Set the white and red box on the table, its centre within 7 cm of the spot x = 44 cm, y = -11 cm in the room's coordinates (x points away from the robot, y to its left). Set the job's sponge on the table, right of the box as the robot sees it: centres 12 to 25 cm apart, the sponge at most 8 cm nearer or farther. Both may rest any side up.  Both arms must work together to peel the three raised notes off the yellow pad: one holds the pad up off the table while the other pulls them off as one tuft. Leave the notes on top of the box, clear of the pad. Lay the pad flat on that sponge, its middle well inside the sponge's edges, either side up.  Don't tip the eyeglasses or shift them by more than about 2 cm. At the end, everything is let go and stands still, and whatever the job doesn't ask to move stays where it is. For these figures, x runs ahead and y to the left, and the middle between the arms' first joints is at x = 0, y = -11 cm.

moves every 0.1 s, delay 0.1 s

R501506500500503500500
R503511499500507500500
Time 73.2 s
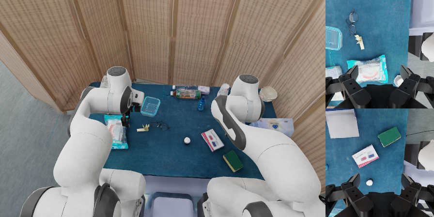C555 R579718373499600494497494400085e574629259 L456716383501600499492499400085e449629266

R506523499501513500490
R509534498501519499490
R511543496501523499486
R512548495501525500493
R511549495501526500488
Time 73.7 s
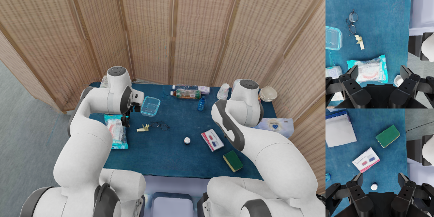C555 R581726373499600495479495402070e573628261 L456716383501600499492499400085e449629266

R511548496501526500493
R510547496501526499488
R510547496501526499493
R510547496501526499488
R511547496501526500492
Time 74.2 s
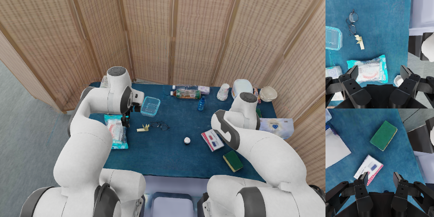C555 R585742372499600498450498414052e571626267 L456716383501600499492499400085e449629266

R511548496500527500488
R511549496500527500493
R510552496500526500491
R508553497500525500495
R506543497499519500500
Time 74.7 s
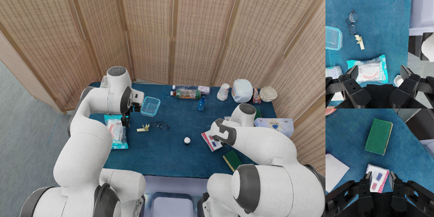C555 R589757371499600501425500434035e571623279 L456716383501600499492499400085e449629266

R503540497499516500500
R501536499499513500500
R501534499499512500500
R500531498499510500500
R500527498499508500500
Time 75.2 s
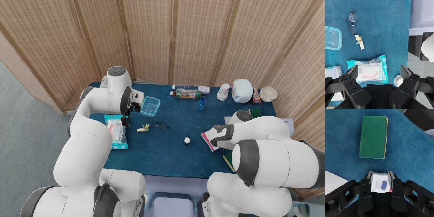C555 R590770370500600501414500448034e574621295 L456716383501600499492499400085e449629266

R500520498499506500500
R501516499499504500500
R501514500499504500500
R501514501500504500500
R501514501500504500500
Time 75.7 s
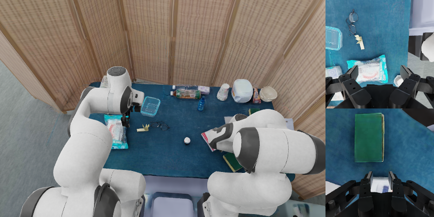C555 R590775370500600500411500454034e576622303 L456716383501600499492499400085e449629266

R501515501500503500500
R500514500
R500511500
R500509500
R500506501
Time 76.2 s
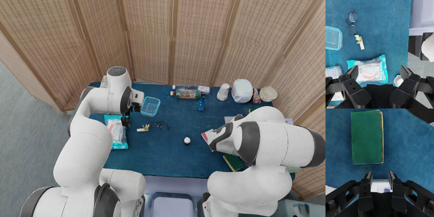C555 R590779369499600501410500456034e577623308 L456716383501600499492499400085e449629266

R501505501
R501504501
R501504501
R500504501
R500503501
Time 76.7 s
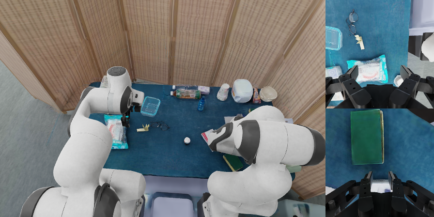C555 R590779370500600500410500457034e578623309 L456716383501600499492499400085e449629266

hold
hold
hold
hold
hold
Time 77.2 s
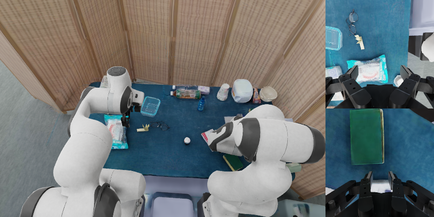C555 R590780370499600500410500457034e579623311 L456716383501600499492499400085e449629266

hold
R500507499
R500515499
R498520502
R496524504
R495519510
R495513516
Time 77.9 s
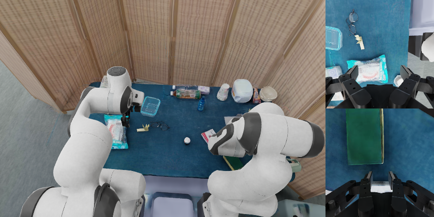C555 R589784371500600501410501456034e581625316 L456716383501600499492499400085e449629266

R496508522499495500500
R496505526499489500500
R497504528499485500500
R497504528498482500500
R496504528497480500500
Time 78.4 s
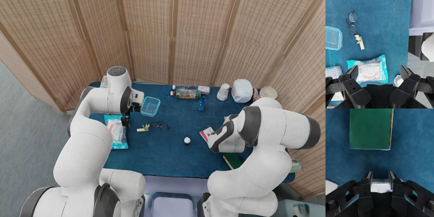C555 R588786379500600502414501449034e584628324 L456716383501600499492499400085e449629266

R495504526497480500500
R496503519497484500500
R497503515497486500500
R497503512497487499500
R498502511497488499500
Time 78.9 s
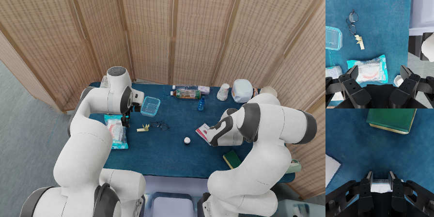C555 R586787388499600502425501434034e585630328 L456716383501600499492499400085e449629266

R498502510498489499500
R498501507498491500500
R498501506497491500500
R498501506497491500500
R498501507497491500500
